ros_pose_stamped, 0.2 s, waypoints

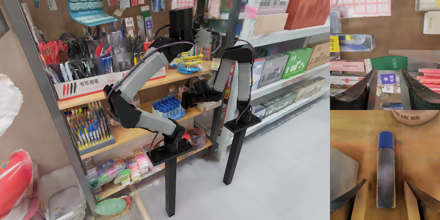R 305 -27 24, 84 34 -43, 27 -94 -21, 47. L 169 109 500, 83 -55 7, 10 2 -99, 28. Camera -519 521 604, 76 -39 -53, -46 -89 -1
right_pose: {position: {x: 0.3052, y: -0.0268, z: 0.0240}, orientation: {x: -0.843, y: -0.063, z: -0.510, w: 0.161}}
right_gripper: {position: 0.0473}
left_pose: {position: {x: 0.1687, y: 0.1095, z: 0.5005}, orientation: {x: -0.301, y: 0.611, z: -0.633, w: 0.368}}
left_gripper: {position: 0.0282}

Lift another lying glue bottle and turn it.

right_pose: {position: {x: 0.3085, y: -0.0243, z: 0.0269}, orientation: {x: -0.839, y: -0.064, z: -0.515, w: 0.164}}
right_gripper: {position: 0.0481}
left_gripper: {position: 0.0273}
